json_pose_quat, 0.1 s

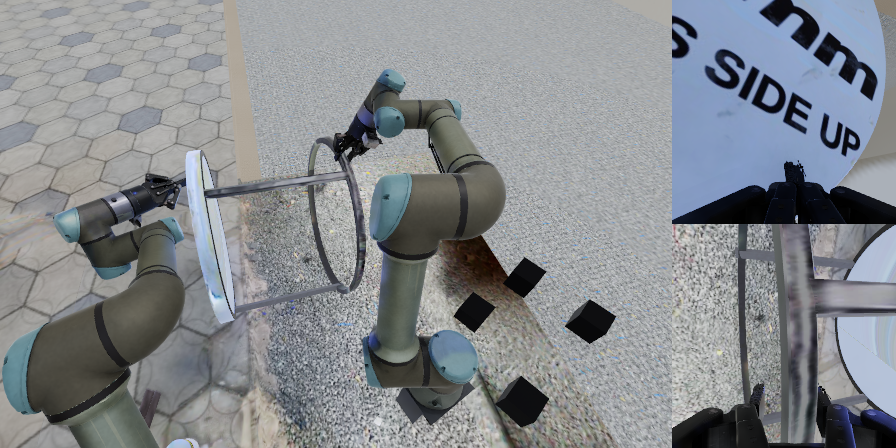R 669 -388 580, 27 35 -90, 23 89 41, 43. L 801 103 616, 35 -90 -26, 90 25 36, 1. Camera -69 118 1321, 53 -34 -77, -54 -84 0
{"right": {"position": [0.669, -0.388, 0.580], "rotation": [0.110, 0.139, 0.965, 0.195], "gripper": 0.043}, "left": {"position": [0.801, 0.103, 0.616], "rotation": [0.557, 0.564, 0.559, -0.241], "gripper": 0.001}}

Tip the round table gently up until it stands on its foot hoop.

{"right": {"position": [0.667, -0.394, 0.577], "rotation": [0.107, 0.142, 0.965, 0.193], "gripper": 0.042}, "left": {"position": [0.799, 0.098, 0.619], "rotation": [0.557, 0.565, 0.558, -0.243], "gripper": 0.000}}
